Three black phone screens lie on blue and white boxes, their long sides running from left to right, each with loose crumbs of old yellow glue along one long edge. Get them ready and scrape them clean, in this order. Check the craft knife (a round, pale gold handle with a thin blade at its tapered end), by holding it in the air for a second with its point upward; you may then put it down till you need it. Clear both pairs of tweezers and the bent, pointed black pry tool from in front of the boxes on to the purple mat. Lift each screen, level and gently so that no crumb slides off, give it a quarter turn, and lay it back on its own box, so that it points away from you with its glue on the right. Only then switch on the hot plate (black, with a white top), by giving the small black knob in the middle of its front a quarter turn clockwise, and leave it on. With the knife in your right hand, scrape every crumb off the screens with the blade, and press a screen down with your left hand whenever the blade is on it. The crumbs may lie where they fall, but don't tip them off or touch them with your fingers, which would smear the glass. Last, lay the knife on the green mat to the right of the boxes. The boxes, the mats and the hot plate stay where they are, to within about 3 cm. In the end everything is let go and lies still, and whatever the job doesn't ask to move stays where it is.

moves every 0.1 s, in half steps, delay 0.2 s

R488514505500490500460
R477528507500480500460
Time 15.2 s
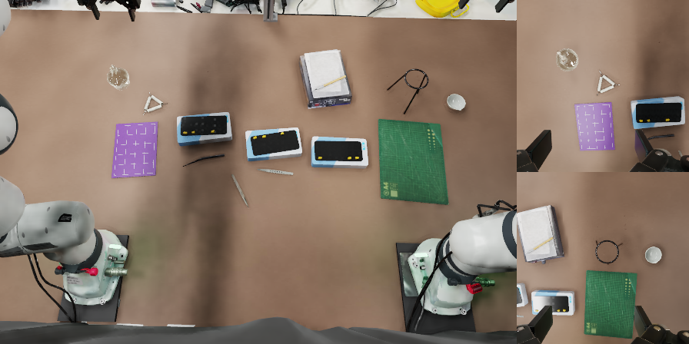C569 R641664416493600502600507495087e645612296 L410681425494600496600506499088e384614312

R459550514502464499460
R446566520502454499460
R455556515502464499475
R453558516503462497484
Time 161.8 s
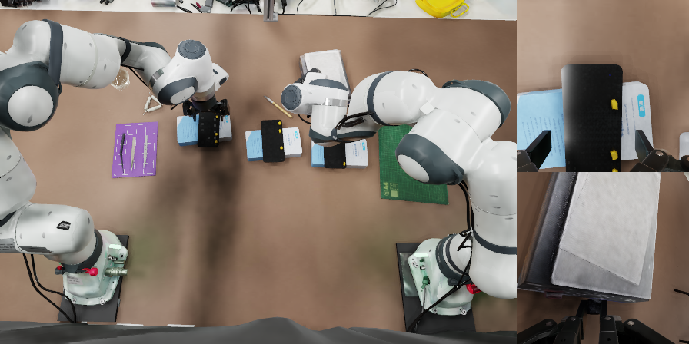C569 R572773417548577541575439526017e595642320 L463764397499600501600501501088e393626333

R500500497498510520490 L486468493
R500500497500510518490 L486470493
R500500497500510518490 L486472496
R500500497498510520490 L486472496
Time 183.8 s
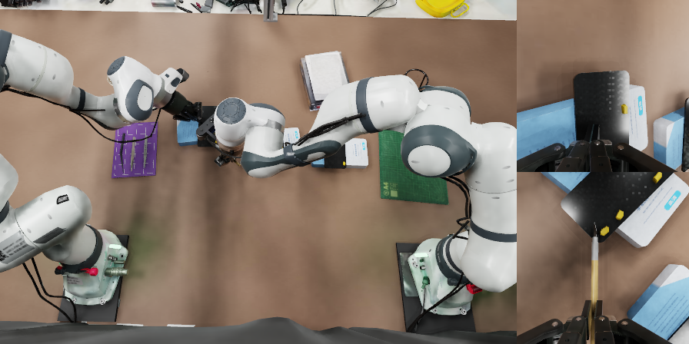C569 R484766361494599509570498572007e593650325 L457770399555584499584445499001e361636343

L512512511499502493500
L512512511499502493500
L512512511499502493500
L512512511499502493500
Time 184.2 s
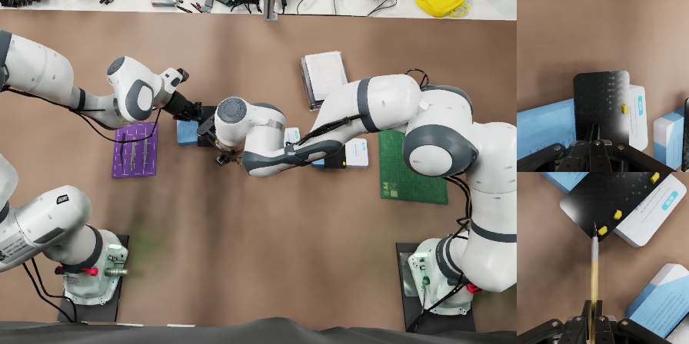C569 R484765361494599510570497572007e593649325 L457770399555584499584445499001e361636343

L512512511499502493500
R493508495 L512512511499502493500
R488516492 L512512511499502493500
R488516492 L512512511499502493500
R489514493 L512512511499502493500
R488514495 L512512511499502493500
R487512498 L512512511499502493500
R487512498 L512512511499502493500
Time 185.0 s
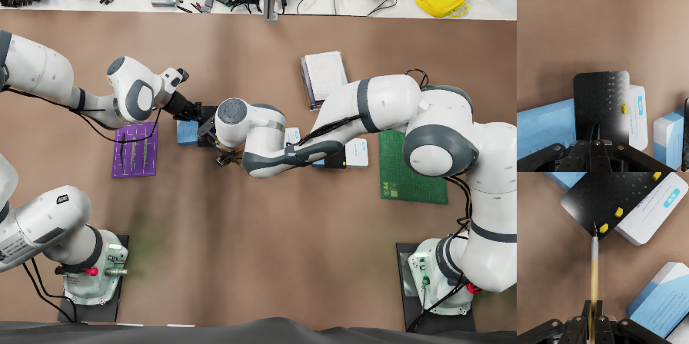C569 R485766360494599509570497572007e593649325 L457770399555584499584445499001e361636343

R487512498 L512512511499502493500
R487512498 L512512511499502493500
R487510500 L512512511499502493500
R490508503497526503493 L512512511499502493500
R491506508497550505493 L512512511499502493500
R494504508495568507493 L512512511499502493500
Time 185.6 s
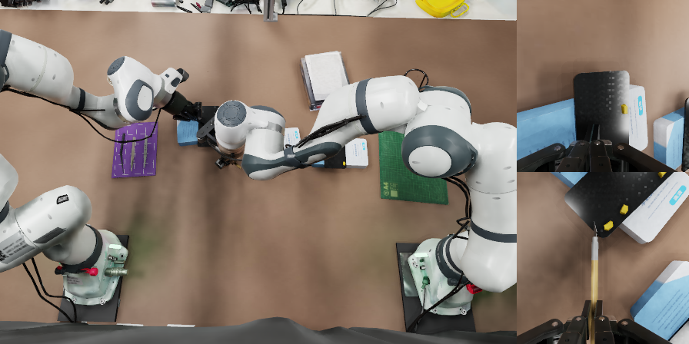C569 R484767359494599509570498571007e593649325 L457770399555584499584445499001e361636343

R495502504492574506493 L512512511499502493500
R496498498493558504493 L512512511499502493500
R497496497493540504493 L512512511499502493500
R499478496493520501493 L512512511499502493500
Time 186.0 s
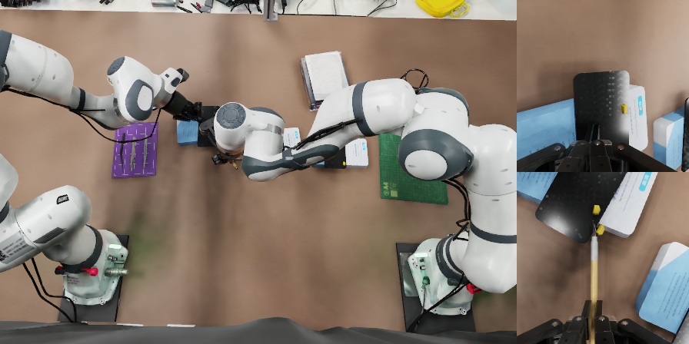C569 R483768361494599511589501546007e591650324 L457770399555584499584445499001e361636343

R499460498493506501493 L512512511499502493500
R501460507494486500493 L512512511499502493500
R505466515496470495493 L512512511499502493500
R509474516496456493493 L512512511499502493500
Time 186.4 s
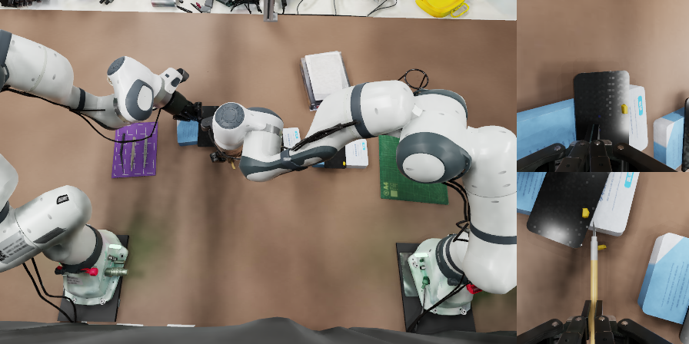C569 R482767361493599512593502537007e591650323 L457770399555584499584445499001e361636343

R511480519495450491493 L512512511499502493500
R510484521495450491493 L512512511499502493500
R507488523496450493493 L512512511499502493500
R503502516495462494493 L512512511499502493500
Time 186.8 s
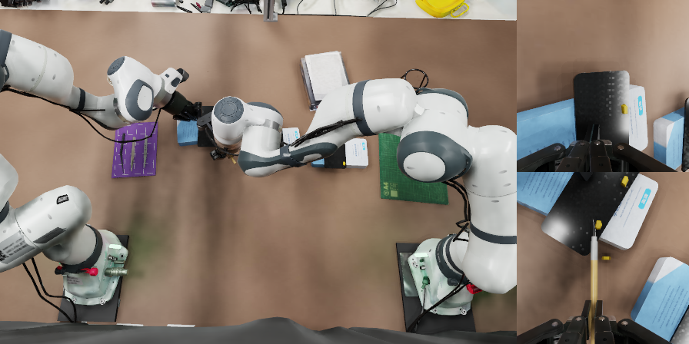C569 R482764364493599512583499555007e591650323 L457770399555584499584445499001e361636343

R502514512495474497493 L512512511499502493500
R501522504495484497493 L512512511499502493500
R500526503495490497493 L512512511499502493500
R500518503496494498493 L512512511499502493500
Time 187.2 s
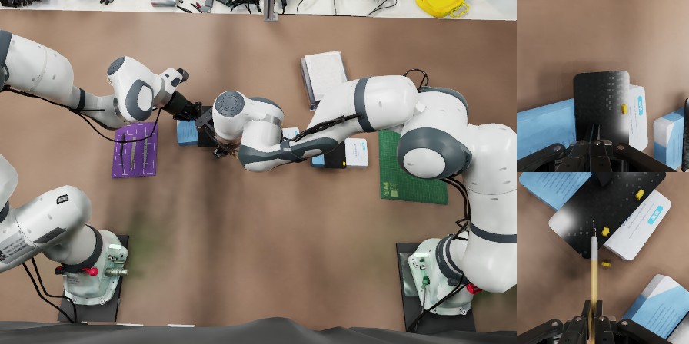C569 R483765367494599511572497569007e591651325 L457770399555584499584445499001e361636343

R497508505497494500493 L512512511499502493500
R497500505 L512512511499502493500
R497498503 L512512511499502493500
R497498503 L512512511499502493500
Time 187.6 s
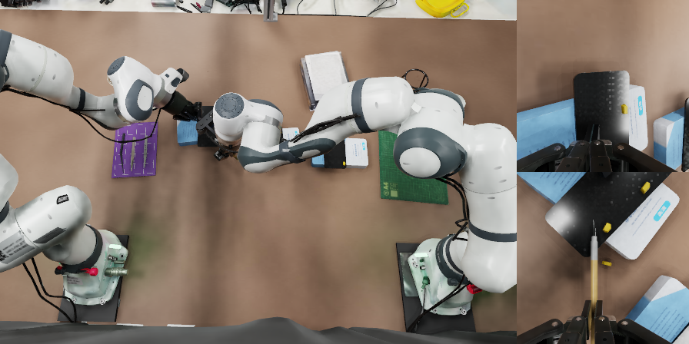C569 R483768367494599510571497570007e591653326 L457770399555584499584445499001e361636343

R497498503 L512512511499502493500
R498498504494522502493 L512512511499502493500
R500498503494548505493 L512512511499502493500
R501498502492570506493 L512512511499502493500
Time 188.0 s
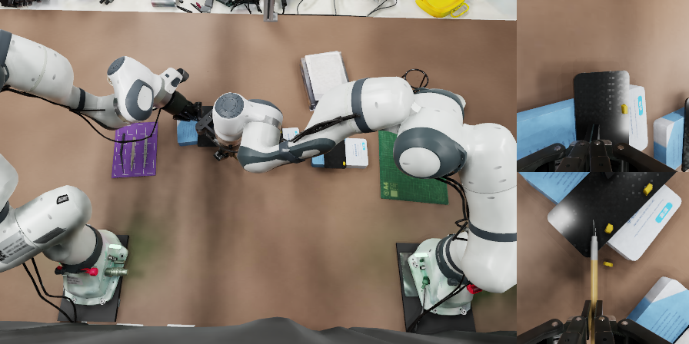C569 R483768367494599510571497571007e591653326 L457770399555584499584445499001e361636343

R503498497491580508493 L512512511499502493500
R500498494492564506493 L512512511499502493500
R499496493494546505493 L512512511499502493500
R500480494496524501493 L512512511499502493500
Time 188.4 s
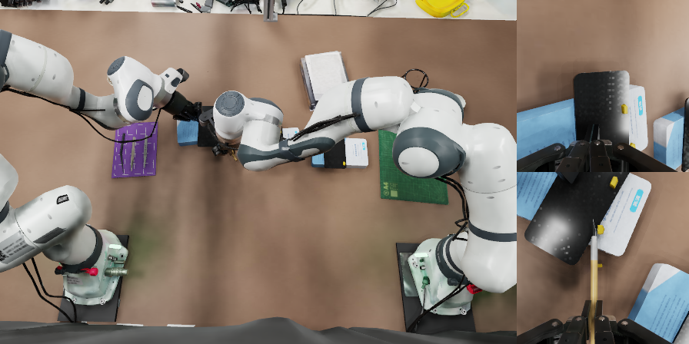C569 R483768368494599510588501547007e591654326 L457770399555584499584445499001e361636343

R500462497496512501493 L512512511499502493500
R501462520499490498493 L512512511499502493500
R504468536499474496493 L512512511499502493500
R509476550499460493493 L512512511499502493500
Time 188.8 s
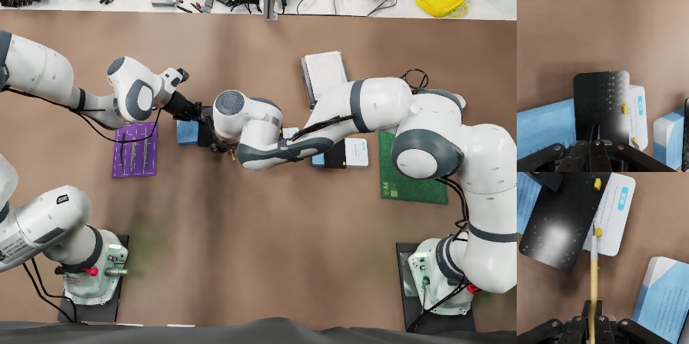C569 R482767369493599510593503538007e590654326 L457770399555584499584445499001e361636343

R508486559499454493493 L512512511499502493500
R503496563498452494493 L512512511499502493500
R498502557496454495493 L512512511499502493500
R494504536495466497493 L512512511499502493500
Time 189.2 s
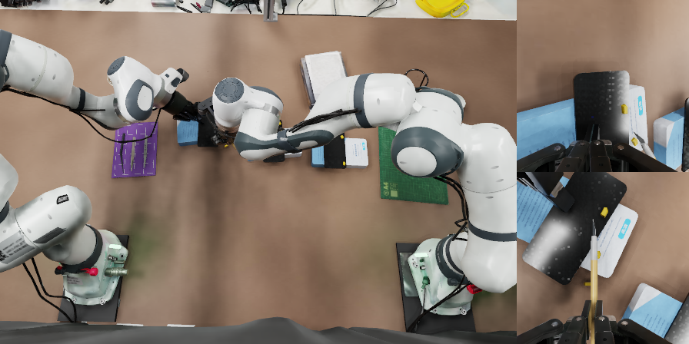C569 R483763379494599512581498559007e591656328 L457770399555584499584445499001e361636343

R493512519495478497493 L512512511499502493500
R494516508496486498493 L512512511499502493500
R493522498496492498493 L512512511499502493500
R496524495 L512512511499502493500
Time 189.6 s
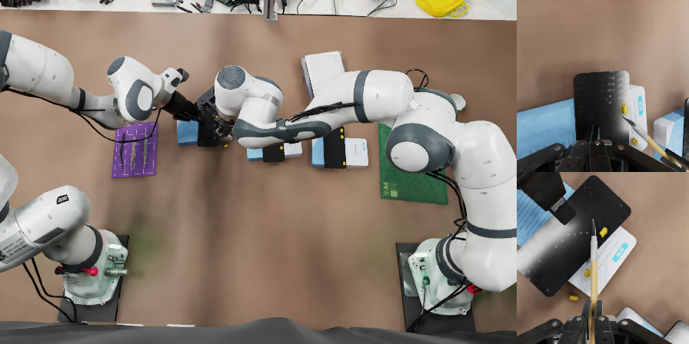C569 R483765385493599511571497570007e591660330 L457770399555584499584445499001e361636343

R496516495 L512512511499502493500
R495506494 L512512511499502493500
R493500495 L512512511499502493500
R495498494 L512512511499502493500
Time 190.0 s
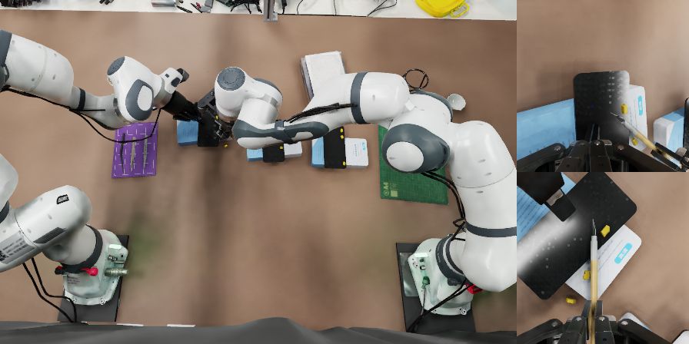C569 R483768385494599509570498572007e590662331 L457770399555584499584445499001e361636343

R495498494 L512512511499502493500
R495498494 L512512511499502493500
R498498494 L512512511499502493500
R499498496 L512512511499502493500
L512512511499502493500
L512512511499502493500
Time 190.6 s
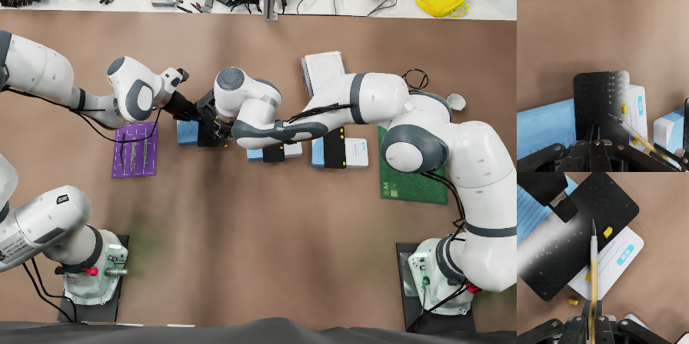C569 R482768385493599509569498572007e590663331 L457770399555584499584445499001e361636343

L512512511499502493500
R502500499498528501493 L512512511499502493500
R502500499495552504493 L512512511499502493500
R500500497495574507493 L512512511499502493500
